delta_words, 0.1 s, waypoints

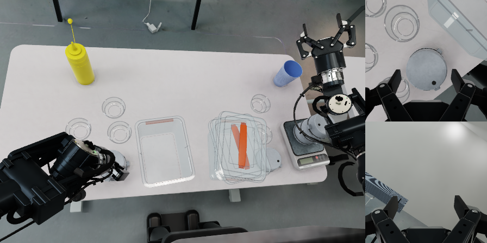R 505 490 543, -19 -24 95, 82 -57 3, 87. L -90 748 148, 16 96 22, 81 0 -59, 87. Camera 851, 16 92 35, 99 -17 0

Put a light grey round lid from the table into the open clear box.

L right 1 down 5 near 2 tipaway 0
